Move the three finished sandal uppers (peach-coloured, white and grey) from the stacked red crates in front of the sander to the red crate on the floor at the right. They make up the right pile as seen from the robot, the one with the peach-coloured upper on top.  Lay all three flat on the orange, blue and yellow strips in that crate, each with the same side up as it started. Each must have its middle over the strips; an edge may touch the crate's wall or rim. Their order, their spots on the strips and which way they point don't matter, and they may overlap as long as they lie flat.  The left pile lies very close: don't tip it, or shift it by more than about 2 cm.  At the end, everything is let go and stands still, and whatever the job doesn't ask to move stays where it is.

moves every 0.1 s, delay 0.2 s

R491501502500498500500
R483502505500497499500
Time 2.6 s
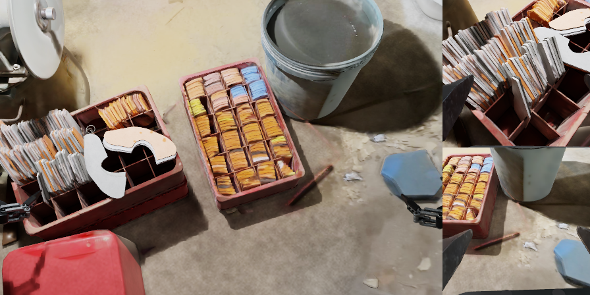C569 R612740318469558575593501537102e611704176 L391740325531558575591503459102e384698179

R468503509499494499500
R458504512499493499500e515490509
R446505515499490498495e519488514
R438509514498488497495
R435508516499488498495
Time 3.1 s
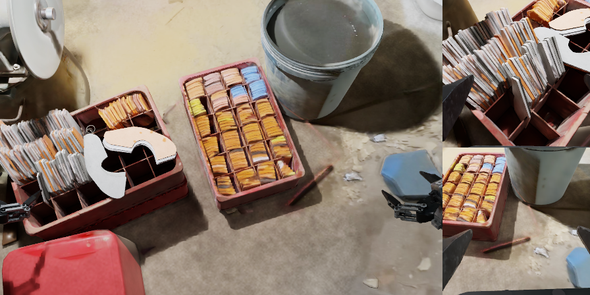C569 R596742322463560571589500546101e615703181 L391740325531558575591503459102e384698179

R435507517499488498500
R435507517499488498500e520494538
R435506518499488498500e520493543
R436507516499488498500
R435507516499488498500
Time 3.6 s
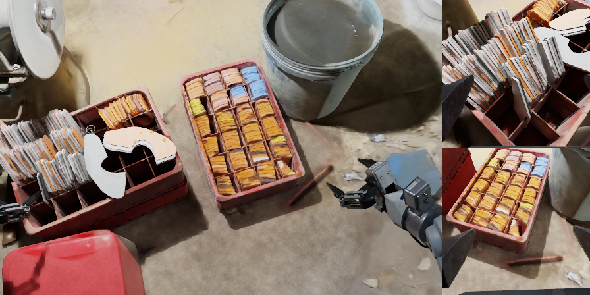C569 R565747330452563561578498562096e621703197 L391740325531558575591503459102e384698179

R436507518499489498495e497511552
R435506518499489499495e494510555
R437507518499488498495
R437507518499488498500
R438507519499489497500e495488567
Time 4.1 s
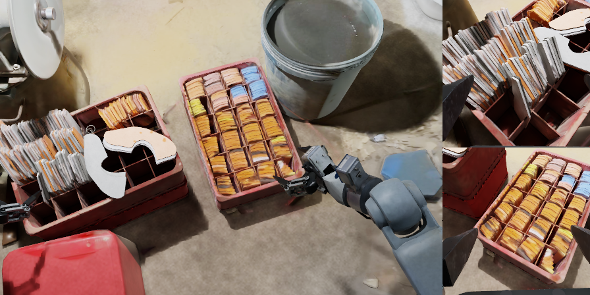C569 R533751337443566549564498577092e620706223 L391740325531558575591503459102e384698179

R438508518499489497500e489486567
R439509518499488497500
R439508518499489497500
R440508518499489498500e466495557
R441508519499489497500
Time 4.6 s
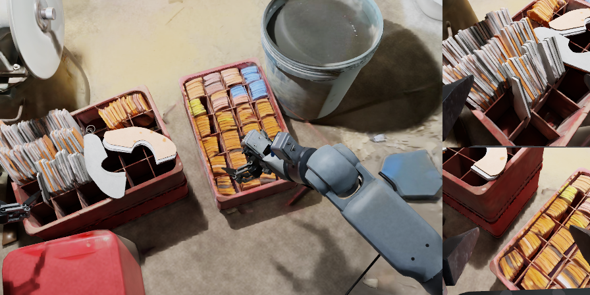C569 R501754345437569536548498588091e610704252 L391740325531558575591503459102e384698179

R441510520498489497500
R440509519499490498500
R442510520499490497500
R442510519498490497500e444480544
R450508519499491497500e448478538
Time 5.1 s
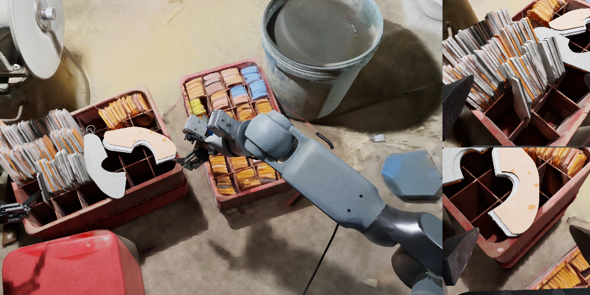C569 R470758352434572521529499596091e587701276 L391740325531558575591503459102e384698179

R460508518500493497500
R472508514500495498500
R479505510499496498500
R489505508
R493502506
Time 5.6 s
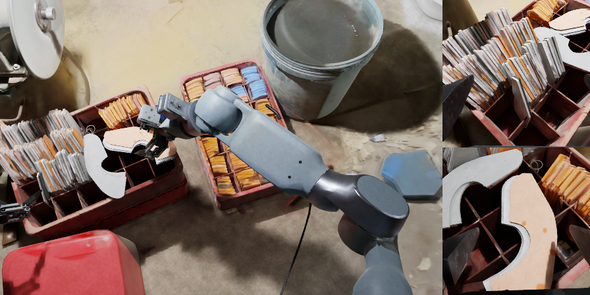C569 R449761357434574511516500599091e566694289 L391740325531558575591503459102e384698179

R498502503e498491505
Re501491505
R502501502
R502501501
hold
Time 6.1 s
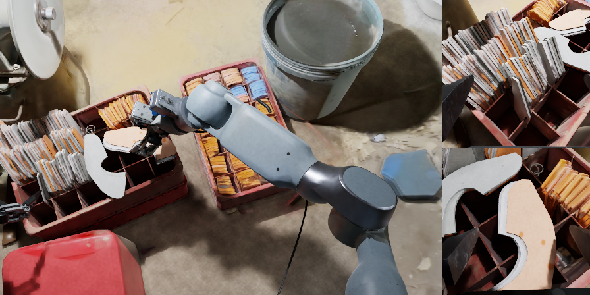C569 R447761358434574511516500599091e562691291 L391740325531558575591503459102e384698179

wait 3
R500503501
R498505502
R498505502
R497506500
R497508501
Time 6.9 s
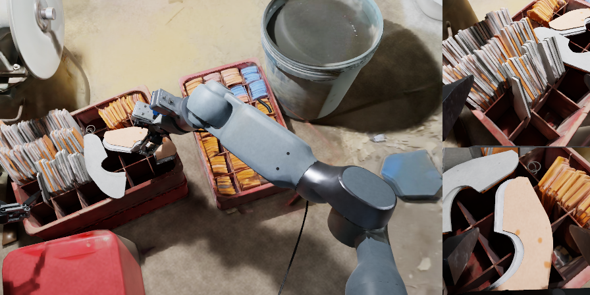C569 R447762359434574511516499599091e561691291 L391740325531558575591503459102e384698179

R497507500e497495503
R498507500e498494503
R499507502
R499505502
R497505500
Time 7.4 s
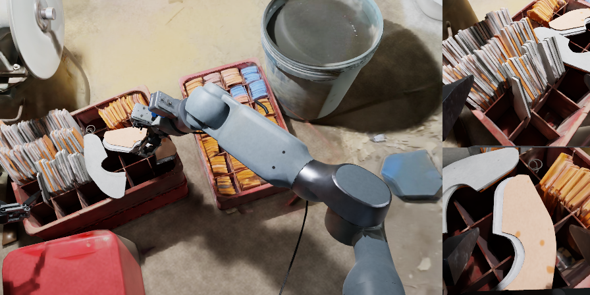C569 R446766360434575511516500599091e559690292 L391740325531558575591503459102e384698179

R497507500
R498507499
R498507500
R498508500e497496502
R498507499e498495502
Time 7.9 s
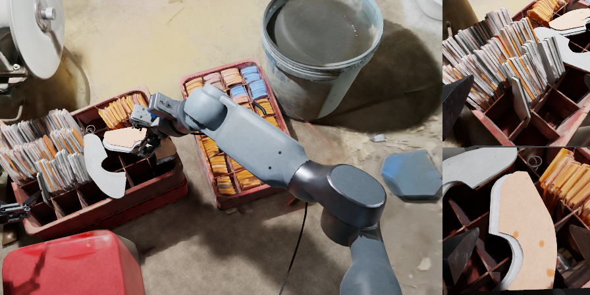C569 R445768360434574511516499599091e558691292 L391740325531558575591503459102e384698179

R500506501
R498506502
R497505500
R499503499500501500460
R499502499500501500460
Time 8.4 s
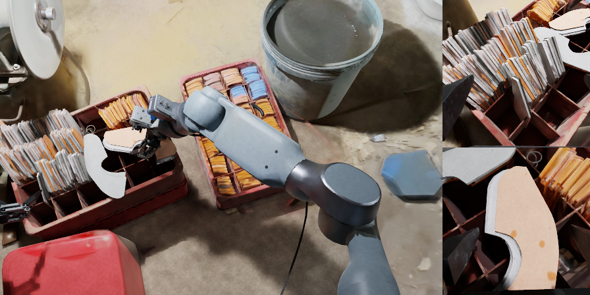C569 R444771360434574511516500599091e556690292 L391740325531558575591503459102e384698179

R499501499500500500460
R500500500500500500460
R500501499500500500460
R500501499500500500460
R500501499500500500460
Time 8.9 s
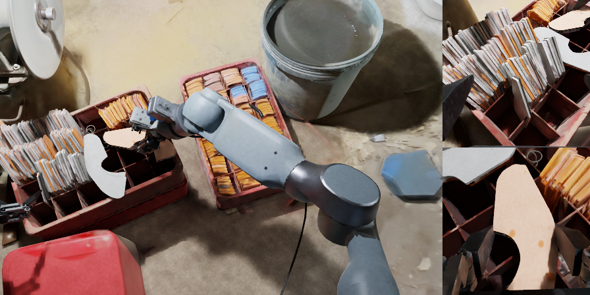C569 R444771360434574512517499599060e556690292 L391740325531558575591503459102e384698179

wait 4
R500496500
R500492500
R504482502
R508473504
R522473510500504501490
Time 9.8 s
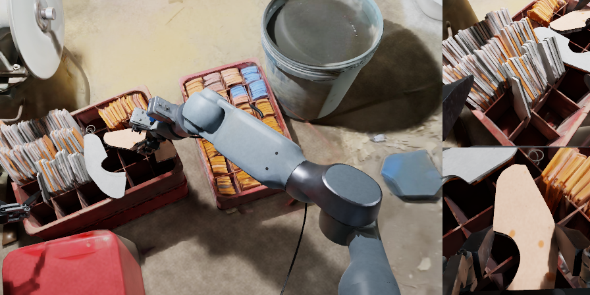C569 R445769360435575511517500599060e560690292 L391740325531558575591503459102e384698179

R533477513500507501490
R546484517501510501490
R548486517501511501490
R550492515500511501490e539495490
R550494515500510501490e536494490
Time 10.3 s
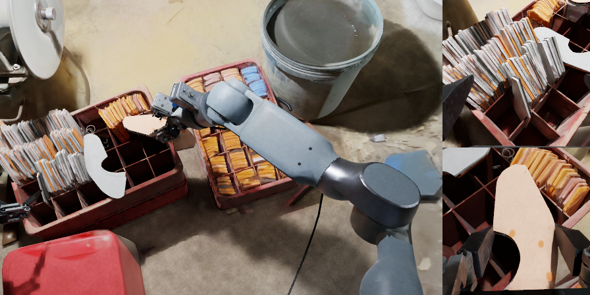C569 R464761367437575521530499595060e574688290 L391740325531558575591503459102e384698179

R552499516501510500490
R552502517501511500490
R549511515500512500490
R547517515500512500490
R542528513500511501490
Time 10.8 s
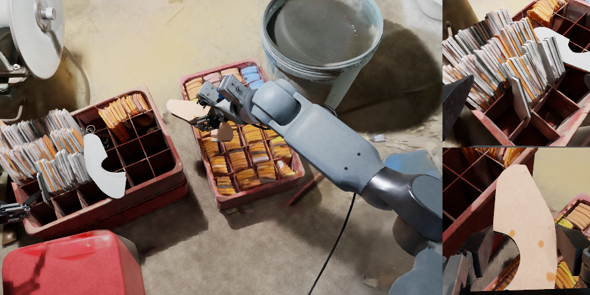C569 R490762376442575533549499587060e590688284 L391740325531558575591503459102e384698179

R539535513500511501490
R534545510499509500490e499511493
R528549509500506500490e492512497
R520549507500503499490
R513548503
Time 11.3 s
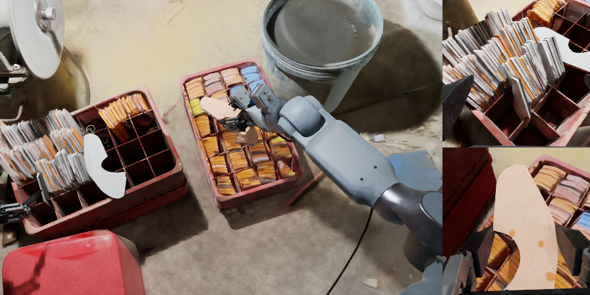C569 R508780382447574542562499578060e592694279 L391740325531558575591503459102e384698179

R508538503
R508533503
R505523503
R503517502
R502510502
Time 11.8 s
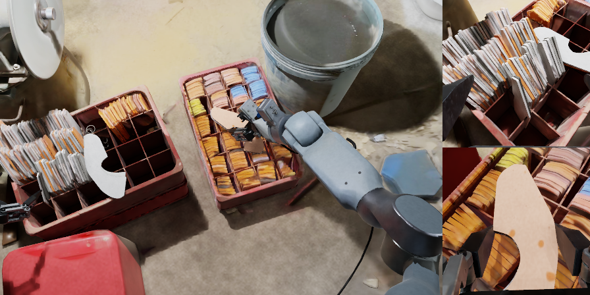C569 R512799383448574542563499578060e585699279 L391740325531558575591503459102e384698179

R501506501
R500502501
R498499501
R497498501
R498498501
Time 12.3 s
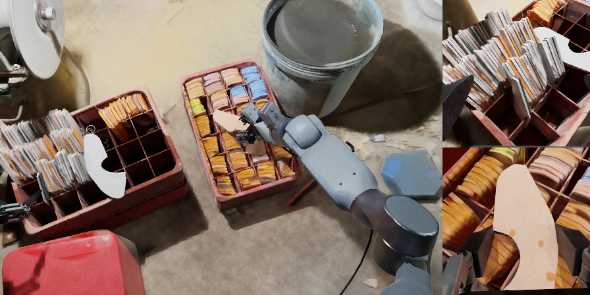C569 R513802383449575542563499578060e582701279 L391740325531558575591503459102e384698179

R498498501
R497498501
R497498501
R498498501
R498498501
R497498501
R497498501
R498498501
R498498501
R497498501
R497498501
R498498501
R498498501
R497498501
R498498501
R498498501
R497498501
R497498501
R498498501
R498498501
R498498501
R497501501
R498504501
R498505501
R500506500
R499506501
R500507500
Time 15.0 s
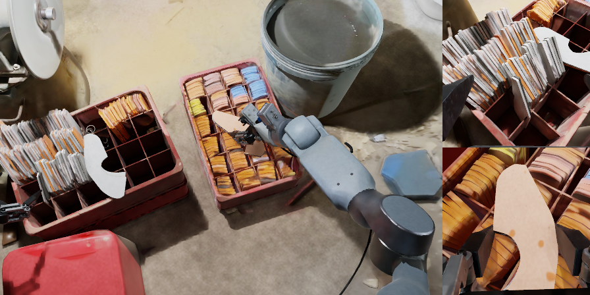C569 R512803383448574543563499578060e581701280 L391740325531558575591503459102e384698179

R500500500
R500500500500500500490
hold
hold
hold
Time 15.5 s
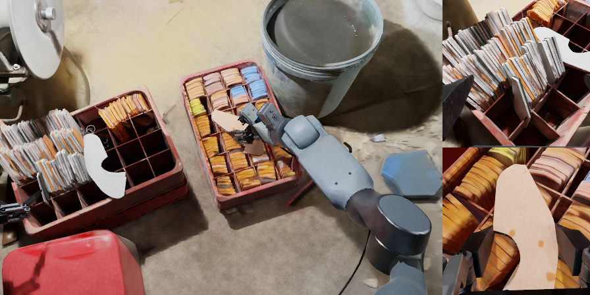C569 R512803384448574543563499578060e580702280 L391740325531558575591503459102e384698179

hold
R501500500500500500525
R501500500500500500525
R501499499500500500522
R501499499500500500507
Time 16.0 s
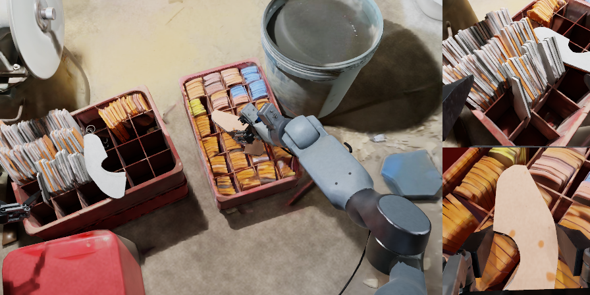C569 R512803384447574543562500578076e580702280 L391740325531558575591503459102e384698179

R503493498
R505489497
R509479494
R509471492
R508469493
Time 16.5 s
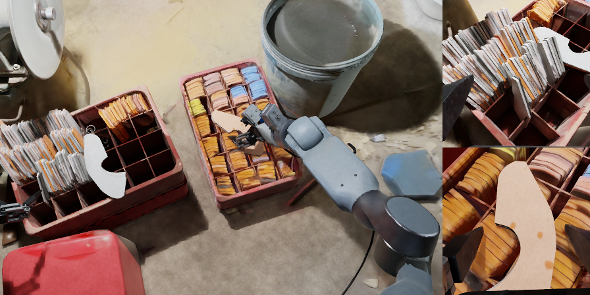C569 R515801381448574542563500578083e586700278 L391740325531558575591503459102e384698179

R504472494
R501481496
R501487499
R499493500
R500495502
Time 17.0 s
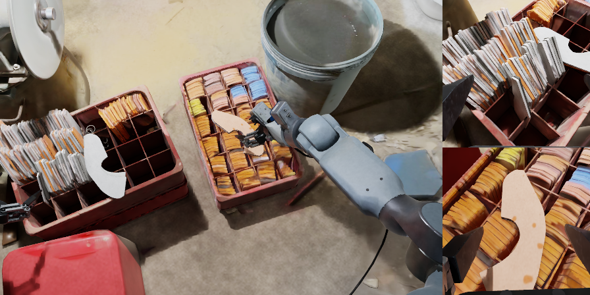C569 R518791378448574542562500578083e596697275 L391740325531558575591503459102e384698179

R500496502
R500497502
R500497502
R500497502
R500497502
R500497502
R500497502
R500498501
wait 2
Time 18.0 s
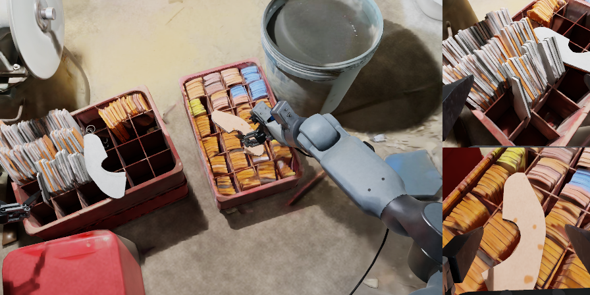C569 R518790378447574542562500578083e596696275 L391740325531558575591503459102e384698179

hold
hold
hold
hold
hold
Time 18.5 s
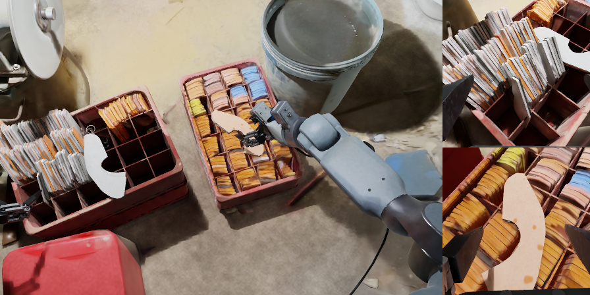C569 R518790378447574542562500578083e597696275 L391740325531558575591503459102e384698179

hold
hold
hold
hold
hold
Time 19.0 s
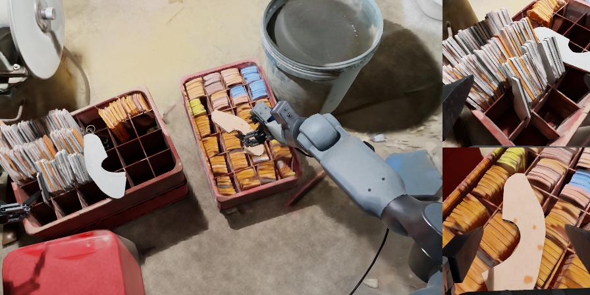C569 R518790378447574542562500578083e597696275 L391740325531558575591503459102e384698179

hold
